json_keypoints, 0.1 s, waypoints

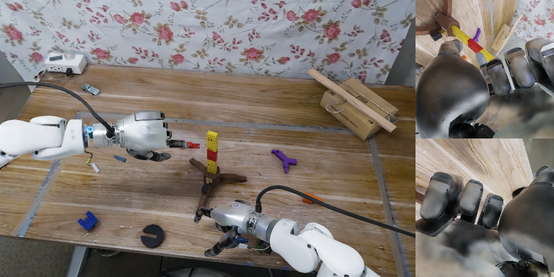R 334 -13 66, -25 63 -73, -94 -35 2, 78, tips 21 -115 250, 20 -209 249, 29 -143 144, 51 -138 138, 63 -148 117. L 496 77 217, 41 -34 -85, 30 -83 47, 31, tips -44 149 230, -42 189 229, -14 157 133, 6 159 130, 23 168 117. Camera 36 -36 891, 60 4 -80, 6 -100 0
{"right": {"points": [363.8, -89.5, 153.4, 380.0, 3.6, 64.6, 287.8, -30.5, 66.4], "thumb": [21.0, -115.1, 250.1], "index": [20.1, -208.7, 249.1], "middle": [28.6, -142.8, 144.4], "ring": [50.8, -138.5, 137.7], "little": [63.1, -148.3, 117.0]}, "left": {"points": [446.5, 117.7, 318.4, 503.3, 56.1, 228.7, 487.8, 98.4, 204.5], "thumb": [-43.9, 148.9, 229.7], "index": [-42.1, 189.2, 229.0], "middle": [-14.1, 157.2, 132.9], "ring": [5.7, 159.4, 129.9], "little": [23.5, 168.4, 117.1]}}

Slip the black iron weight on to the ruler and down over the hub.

{"right": {"points": [351.9, -23.8, 148.5, 368.4, 72.8, 61.9, 272.0, 34.3, 63.0], "thumb": [20.6, -114.0, 250.1], "index": [19.1, -211.1, 248.9]}, "left": {"points": [467.7, 143.5, 347.0, 523.4, 81.9, 256.4, 499.2, 122.0, 230.2], "thumb": [-43.3, 150.0, 229.3], "index": [-41.8, 188.2, 228.8], "middle": [-14.1, 157.3, 132.8], "ring": [5.7, 159.3, 130.0]}}
